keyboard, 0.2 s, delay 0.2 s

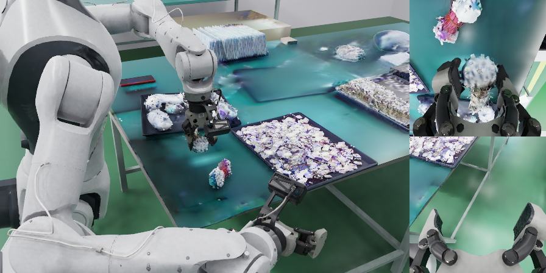R 201 566 562, 62 34 70, 75 0 -66, 121. L -13 584 912, 5 99 -9, -92 1 -38, 53. Camera 690, 0 52 85, 100 0 0

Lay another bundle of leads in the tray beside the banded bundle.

L> a7 r4 w58 q11 x40
